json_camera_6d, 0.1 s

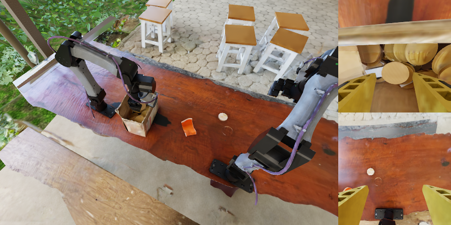R 461 -57 617, 22 16 96, 89 38 -26, 93. L -149 -45 849, 8 50 86, -30 84 -46, 60. Camera 781, 0 -56 -83
{"right": {"position": [0.461, -0.057, 0.617], "rotation": [0.410, -0.910, 0.063, 0.886, 0.381, -0.264], "gripper": 0.093}, "left": {"position": [-0.149, -0.045, 0.849], "rotation": [0.951, 0.225, -0.214, -0.301, 0.838, -0.455], "gripper": 0.060}}

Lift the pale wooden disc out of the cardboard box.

{"right": {"position": [0.461, -0.057, 0.617], "rotation": [0.410, -0.910, 0.063, 0.886, 0.381, -0.264], "gripper": 0.093}, "left": {"position": [-0.154, -0.039, 0.860], "rotation": [0.949, 0.252, -0.189, -0.312, 0.834, -0.455], "gripper": 0.060}}
